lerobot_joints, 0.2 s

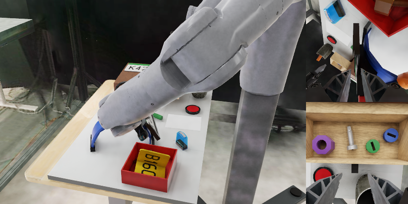R joints -72 -5 26 -107 100 34 -24, 273 -369 154, 16 1 -99, 5 -100 0, 39. L joints 37 -40 10 -73 109 -6 46, 357 94 166, 0 -83 -56, 79 34 -50, 15. Camera 131 865 680, 20 -85 -49, -97 -23 0
{"right_j1.pos": -71.6, "right_j2.pos": -5.2, "right_j3.pos": 26.1, "right_j4.pos": -107.4, "right_j5.pos": 100.0, "right_j6.pos": 33.8, "right_j7.pos": -24.4, "right_grip.pos": 50, "left_j1.pos": 37.3, "left_j2.pos": -39.9, "left_j3.pos": 9.8, "left_j4.pos": -73.2, "left_j5.pos": 109.4, "left_j6.pos": -6.0, "left_j7.pos": 45.7, "left_grip.pos": 20}

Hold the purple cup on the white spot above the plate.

{"right_j1.pos": -71.0, "right_j2.pos": -5.5, "right_j3.pos": 25.9, "right_j4.pos": -105.6, "right_j5.pos": 88.3, "right_j6.pos": 36.3, "right_j7.pos": -13.7, "right_grip.pos": 63, "left_j1.pos": 37.3, "left_j2.pos": -37.3, "left_j3.pos": 9.2, "left_j4.pos": -80.6, "left_j5.pos": 108.8, "left_j6.pos": -7.0, "left_j7.pos": 39.1, "left_grip.pos": 70}
